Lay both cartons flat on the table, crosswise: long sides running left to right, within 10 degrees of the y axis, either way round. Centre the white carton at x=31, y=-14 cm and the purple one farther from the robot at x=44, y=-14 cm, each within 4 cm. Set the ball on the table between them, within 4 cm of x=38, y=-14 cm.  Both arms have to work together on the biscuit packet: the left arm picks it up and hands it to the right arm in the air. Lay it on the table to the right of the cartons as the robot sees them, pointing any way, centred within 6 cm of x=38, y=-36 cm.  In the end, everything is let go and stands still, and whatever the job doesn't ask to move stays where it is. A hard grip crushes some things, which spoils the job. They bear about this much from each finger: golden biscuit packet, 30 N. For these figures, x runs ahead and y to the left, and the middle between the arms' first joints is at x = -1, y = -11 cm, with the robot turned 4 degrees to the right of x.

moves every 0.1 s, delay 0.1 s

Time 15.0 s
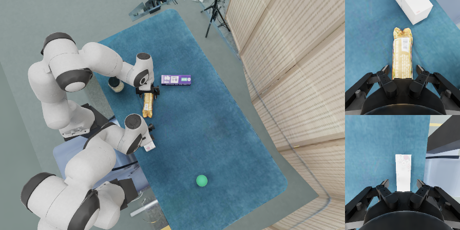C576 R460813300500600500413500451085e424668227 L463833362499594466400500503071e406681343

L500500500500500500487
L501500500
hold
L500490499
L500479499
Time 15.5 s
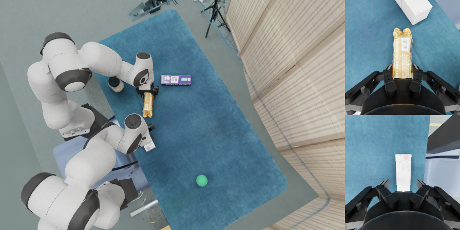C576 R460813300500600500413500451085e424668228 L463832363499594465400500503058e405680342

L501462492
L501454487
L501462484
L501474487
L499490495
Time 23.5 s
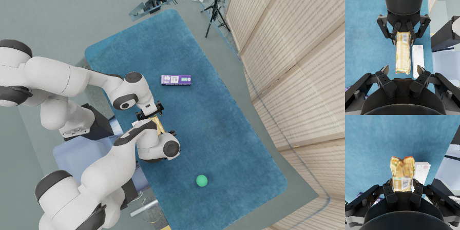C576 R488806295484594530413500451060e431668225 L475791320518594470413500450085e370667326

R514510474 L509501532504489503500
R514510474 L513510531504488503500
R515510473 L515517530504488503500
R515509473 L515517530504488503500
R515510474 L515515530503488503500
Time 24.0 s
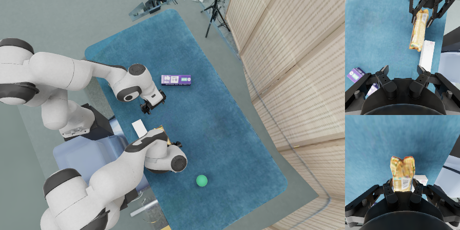C576 R496812279484594530413500451060e434669226 L481794336518596480427500432085e376668328

R515509475 L514516530504488503500
R515509474 L515516529503488503500
R515509473 L515516529503488503500
R515510474 L515515530503488504500
R515511475 L515516531503488504500
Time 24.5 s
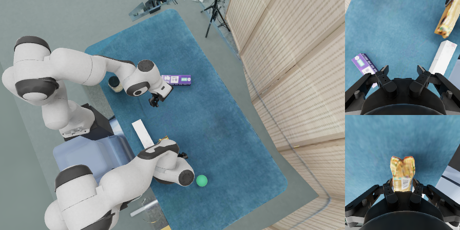C576 R503816266484594530413500451060e439671228 L487801350517598487442499418085e387670332

R513517478 L515516529503488504500
R511521481 L515516530503488504500
R507526488 L515515530503488504500
R505527495 L515515529502488504500
R502521500 L514516529501488504500
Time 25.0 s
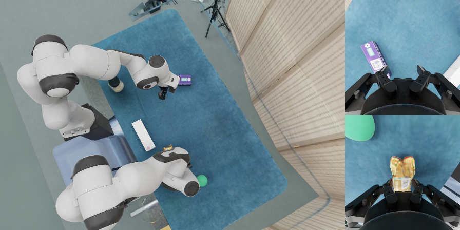C576 R509827256483594530413500451060e447676235 L495809367512599495465500406085e401677338

R502515500 L514516529501488504500
R501506501 L515516529502489504500
R501503501 L515516529502489505500
R500502501500500500525 L514514526501489505500
R500501501500500500525 L512512523500491504500
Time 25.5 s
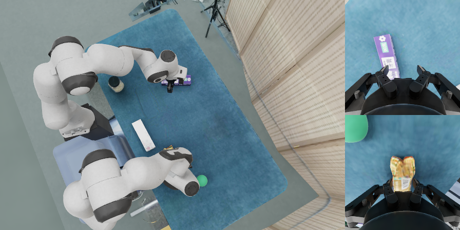C576 R509831256483594530413500451062e451679239 L502817380506600499483500401085e412684341

R500501500500501500522 L509509518501492502500
R500501500500501500512 L504505510500496501500
L503505508500497501500
L504504508500496502500
L505506510500496502500
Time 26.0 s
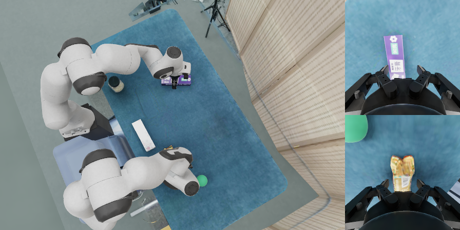C576 R509832256483594530412500452085e451679240 L505820387503600500494500400085e418689344

L504506508500497502500
L503504507500497501500
L502503507
L503504507500497501500
L503505507500497501500
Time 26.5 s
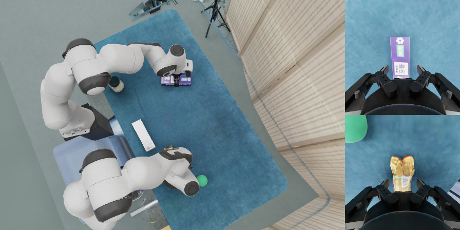C576 R509832256483594530412500452085e451679240 L507822391501600500500500400085e421693345

L502503504
hold
hold
hold
hold
hold
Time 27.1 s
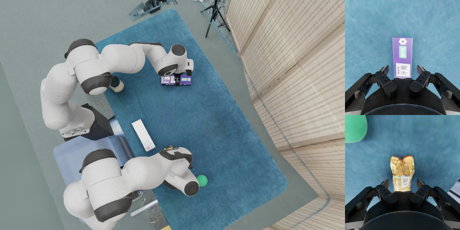C576 R509832256483594530412500452085e451679239 L508823392500600500501500400085e422694345

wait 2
R502492498 L498508501
R503485495 L497516501
R504472492 L499522501
R503466490 L501521500
R507466489 L502511500500500500460
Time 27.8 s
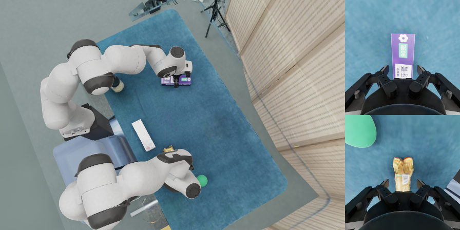C576 R511825254484594530412501452085e448676234 L506829392500600500501500400085e423696346

R509468488 L502504501500500500460
R514472486 L502500501500500500460
R517473486 L501500500500500500460
R521477486 L500500500500500500460
R522480486 L500499500500501500460
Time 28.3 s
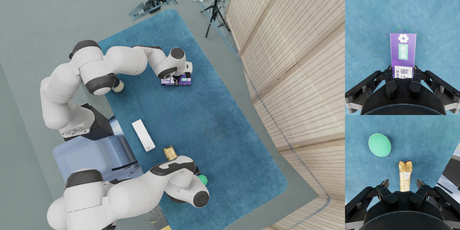C576 R519809247484594530412501452085e442671223 L507830392500600500501500400048e424697346

R519484490 L500490500500501500460
R514489491 L500481500500500500460
R506495496 L499474496500500500460
R501499498 L497476493
L497483492
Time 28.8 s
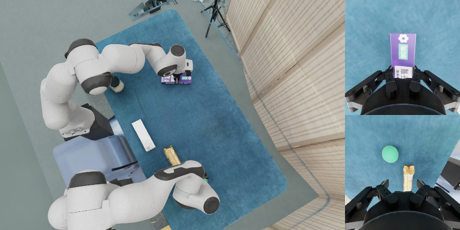C576 R526804244484594531412501452085e442671222 L507822390500600499501499400048e421693345

L498487494
L498489497
L498491497
L498493496
L498494495
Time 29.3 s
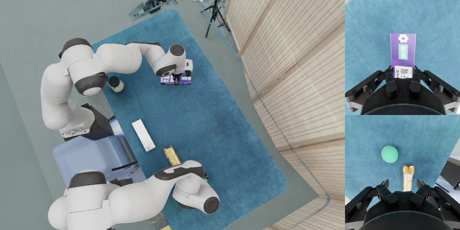C576 R525804243484594530412500452085e442671222 L506818388500600500501500400048e418690343

L498493495
L498493496
L499494497
L499497499
hold
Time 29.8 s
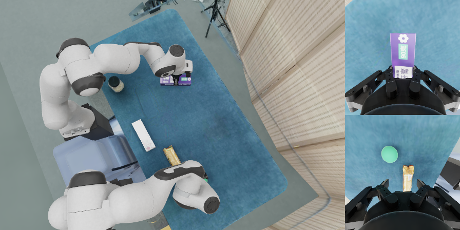C576 R525804243484594530412500452085e442671222 L506815385500600500501500400048e417688342

hold
hold
hold
hold
hold
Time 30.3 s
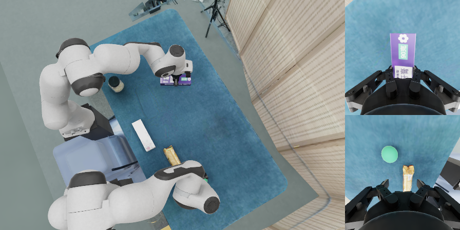C576 R525804243483594530412500452085e443671223 L506815386500600500501500400048e416688342

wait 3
R504502499498496499500 L499500492500503500490
R507505497497492498500 L497501485500507500490
R513509495495487497500 L495502474500512500490
R516513494493484496500 L494502470500514500490
R519513494493483494500 L493502467500514500490
R518512494494483494500 L494502467500515499490
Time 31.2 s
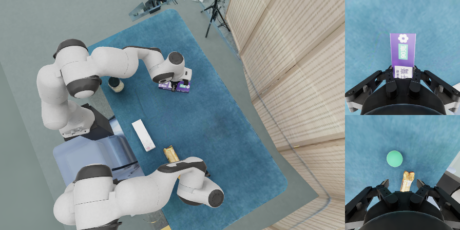C576 R532808241484597517426500432085e447674228 L503815373499600500480500402048e414685339

R516512493494483494500 L494502468500515499490
R517512492494483493500 L493503469500515499490
R517513494495484493500 L494502469500515500490
R517513493496484493500 L494502468500514500490
R518513493496483492500 L494502468499514500490
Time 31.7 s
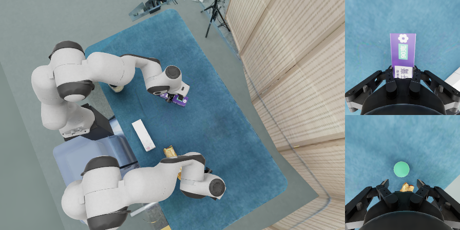C576 R539813238492600505448500414085e451677234 L500816358499600500456500410048e411682335

R518513494496483492500 L494502468499515499490
R509509497498490496500 L493502469500515499490
R503504498 L493502469500515499490
L494502468500515500490
L495502469500515500490
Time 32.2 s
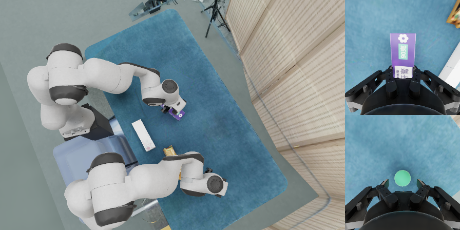C576 R545817236499600500465500407085e455680236 L497817341499600500433500426048e408680331

L495502469500514499490
L494502467499514499490
L493508471500513500490
L495512477500511500490
L498512485500508499490
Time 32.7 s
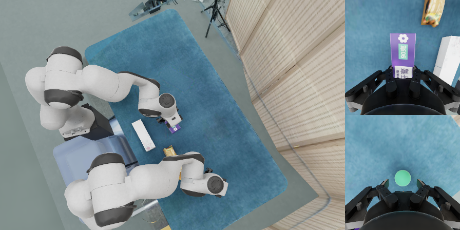C576 R544817236499600500465500406085e455679236 L494820325499600500417500445048e408679328

L500513492499504499490
L500513497500502500490
L501514496
L502512495500502500490
L502507497
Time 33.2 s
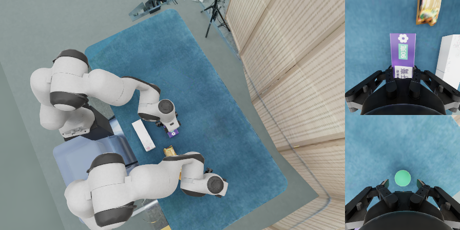C576 R544817236499600500465500406085e455679236 L493826321499600500413500450048e411682327

L501506499
L501507500
L501509500
L502507500
L502504500
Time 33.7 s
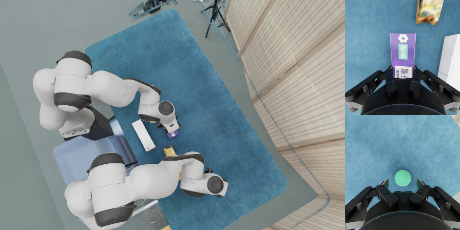C576 R544817236499600500465500406085e455680236 L493829320499600500413499451048e414684326

L502502500
L501502500500500499537
L501501500500500499537
L501501500500500500537
L500501500500500500528
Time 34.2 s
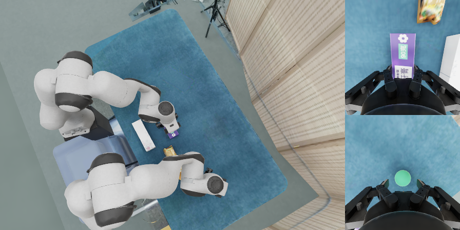C576 R544817236499600500465500406085e455680236 L493830320500600500413500451061e414684327

L500501500500500500519
L500501500500500500510
hold
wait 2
R499507500 L501492500
R498513501 L501484500
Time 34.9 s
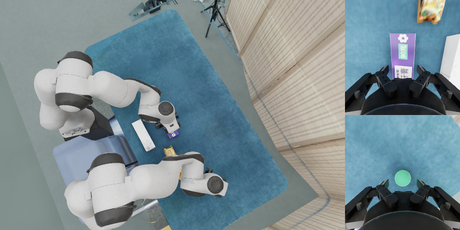C576 R544817236499600500465500406085e455680237 L493830320500600500413500451085e413684326

R498523501 L499471500
R499527501 L497465500
R501524500 L494464503
R502517500 L493466507
R502507502500500499460 L490470514
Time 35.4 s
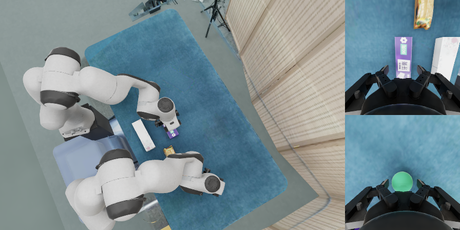C576 R544828236499600500465500406085e461685240 L493815322500600501413501451085e404678327

R501503501500500499460 L488472518
R500501501500500500460 L485476522
R499500500500500500460 L484479524
R500498500500500500460 L484480524
R500497500500500500460 L484480524
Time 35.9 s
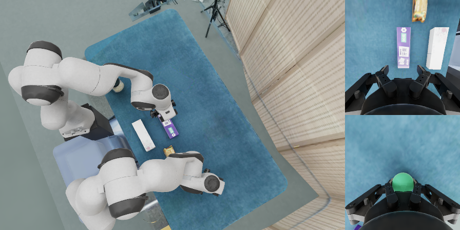C576 R544830236500600500465500406051e462685240 L487802332500600501413500451085e392672328

R499488500500500500460 L484479524
R499479500500500500460 L484479524
R494468505500501501460 L484481522
R490465509 L485482521
R490476508 L489488514
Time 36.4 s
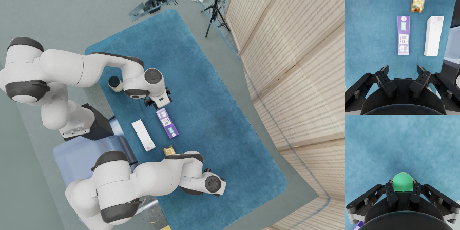C576 R543821238500600501464500407050e457681238 L480792345500600501413500451085e380668329

R491484507 L489486515
R491488505 L488484519
R494489506 L484478526
R496494503 L483478526
R499501497 L484480523
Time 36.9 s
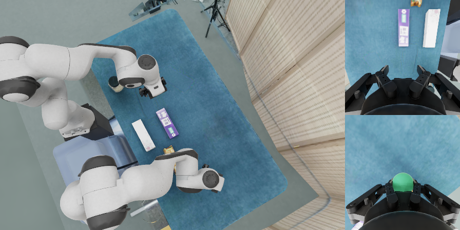C576 R540813242500600501464500407050e450676234 L474782357500600500413500451085e371667329

R500501498 L486483521
L490488515
L492490511
L493491509
L492490512
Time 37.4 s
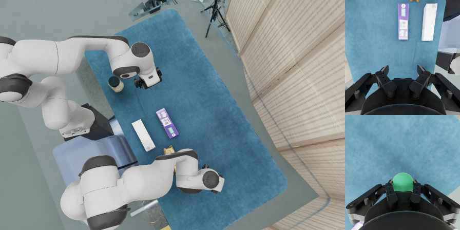C576 R540814241500600500464500407050e450676234 L469776364500600501413500451085e365667329

L493491510
L495495505
L496496504
L495495505
L495494505
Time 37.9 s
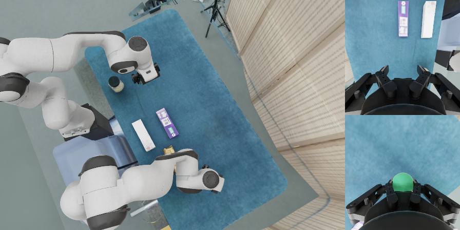C576 R540813241500600500464500407050e450676234 L467773369500600500413500451085e363667329

L496494505
L496495505
L497497503
L498499500
hold
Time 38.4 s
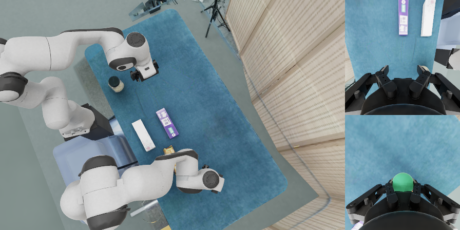C576 R540813241500600500464500407050e449676234 L466771371500600500413500451085e361667329

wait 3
R493500507500498500490
R487499514500496500490
R480499522500494500490
R478499525500493499490
R476499525500493499490
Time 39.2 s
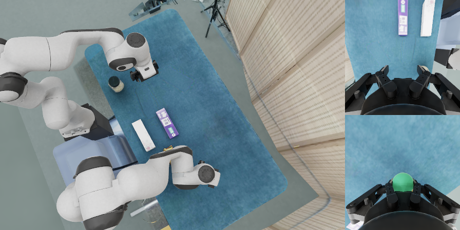C576 R533813249499600500472499404050e446674233 L465771371500600500413500451085e361667329

R476499526500494499490
R477499525500494500490
R478499525500493500490
R477499525501493500490
R477498525501494499490
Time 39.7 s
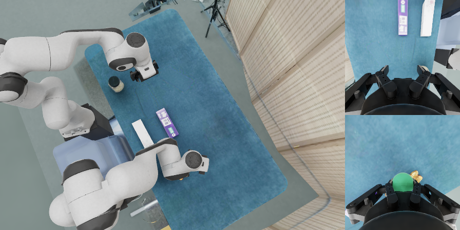C576 R521812261499600500483500401050e441672231 L465771371500600500413500451085e361667329

R477499525500494499490
R477499526500493499490
R477499526500493500490
R477499525500493500490
R477498525500494500490
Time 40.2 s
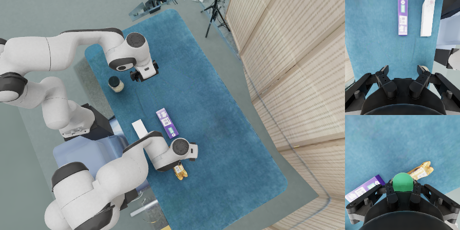C576 R509812274500600500496500400050e436670230 L465771371500600500413500451085e361667329

R476499526500494500490
R477498526500493500490
R477499526500493500490
R477499526500494500490
R477499525500494500490
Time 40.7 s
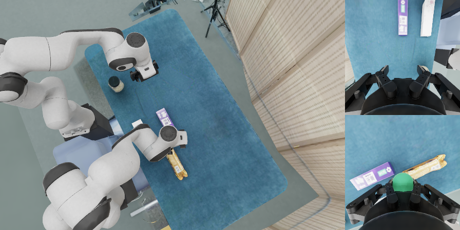C576 R497811288500600500509500400050e433670231 L465771371500600500413500451085e361667329

R477499525500493500490
R477498526500493500490
R477498527500494500490
R477499527500494500490
R479505525500493500490
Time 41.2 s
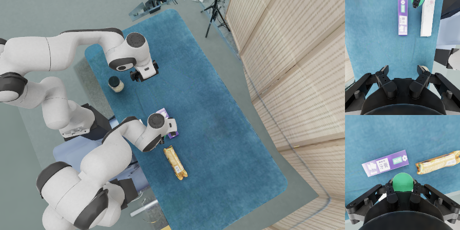C576 R483810303500600500522500403050e430670235 L465771371500600500413500451085e361667329

R480510525500494500490
R486522519500496500490
R491527512
R498523505500499500490
R500516504
